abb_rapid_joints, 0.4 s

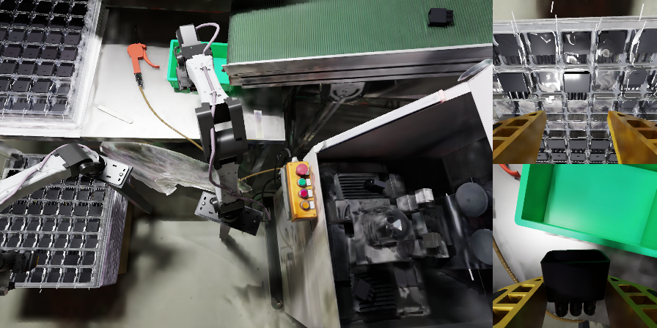R joints 36 106 87 -52 0 4, 345 19 124, 28 20 -94, 52 -85 -3, 50. L joints 154 158 93 -27 1 -43, -371 412 -219, 4 -1 -100, -29 96 -2, 62. Camera -161 -247 956, 34 2 -94, 32 -94 10
T_ROB_R: MoveAbsJ [35.7,105.9,87.2,-51.5,0.3,4.4], vmax, fine, tool0;
T_ROB_R: g_MoveTo 49.9;
T_ROB_L: MoveAbsJ [153.9,157.8,92.5,-27.1,1.0,-43.0], vmax, fine, tool0;
T_ROB_L: g_MoveTo 62.1;

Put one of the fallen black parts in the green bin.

T_ROB_R: MoveAbsJ [33.9,118.3,102.5,-51.4,2.1,4.3], vmax, fine, tool0;
T_ROB_R: g_MoveTo 8.0;
T_ROB_L: g_MoveTo 63.1;
